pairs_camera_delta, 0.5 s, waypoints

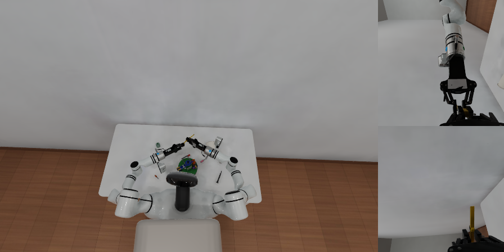R -8 92 1328, -86 -45 25, -1 50 86, 16. L -42 125 1309, 88 -41 25, 0 52 86, 9. Camera 1473, 1 -50 -86

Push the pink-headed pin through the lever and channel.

R: position x=+87 y=+65 z=+2 rotation rx=+6.5 ry=+16.5 rz=-16.3 grip=+1 | L: position x=-14 y=+16 z=-5 rotation rx=+12.4 ry=-8.3 rz=+5.1 grip=-9
